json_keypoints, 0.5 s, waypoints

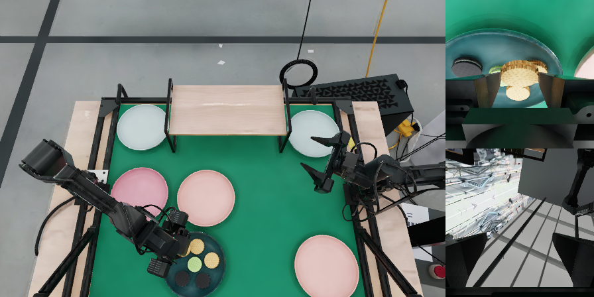R 59 -237 236, 38 91 18, -90 41 -17, 80. L -189 141 59, -14 -43 -89, 95 -30 -1, 46. Camera -281 8 1018, 41 0 -91, 0 -100 0
{"right": {"points": [13.3, -346.4, 215.0, 103.5, -257.6, 244.7, 13.9, -217.0, 227.5]}, "left": {"points": [-172.7, 192.2, 165.6, -158.0, 130.7, 58.3, -220.9, 150.5, 58.7]}}

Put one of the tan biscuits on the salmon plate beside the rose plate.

{"left": {"points": [-160.4, 182.6, 170.5, -147.8, 123.7, 63.5, -198.3, 134.7, 64.0]}}
